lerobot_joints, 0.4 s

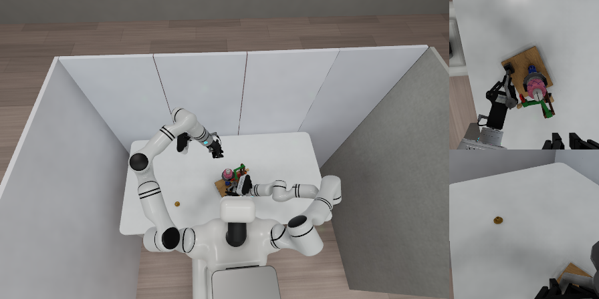R joints 41 78 -156 -106 -133 -19 190, 289 -4 133, 24 67 -71, 94 -33 0, 9. L joints -97 -61 -37 -58 -129 82 49, 385 30 389, 1 -42 -91, 100 -1 1, 16. Camera -120 43 1356, 48 -3 -88, -4 -100 1
{"right_j1.pos": 40.7, "right_j2.pos": 77.7, "right_j3.pos": -156.3, "right_j4.pos": -106.0, "right_j5.pos": -132.7, "right_j6.pos": -18.9, "right_j7.pos": 189.9, "right_grip.pos": 14, "left_j1.pos": -97.4, "left_j2.pos": -61.3, "left_j3.pos": -36.5, "left_j4.pos": -58.0, "left_j5.pos": -129.1, "left_j6.pos": 82.3, "left_j7.pos": 48.8, "left_grip.pos": 25}

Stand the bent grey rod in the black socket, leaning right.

{"right_j1.pos": 40.0, "right_j2.pos": 79.3, "right_j3.pos": -156.9, "right_j4.pos": -103.9, "right_j5.pos": -133.0, "right_j6.pos": -18.3, "right_j7.pos": 189.4, "right_grip.pos": 0, "left_j1.pos": -97.4, "left_j2.pos": -61.3, "left_j3.pos": -36.5, "left_j4.pos": -58.0, "left_j5.pos": -129.1, "left_j6.pos": 82.3, "left_j7.pos": 48.8, "left_grip.pos": 25}
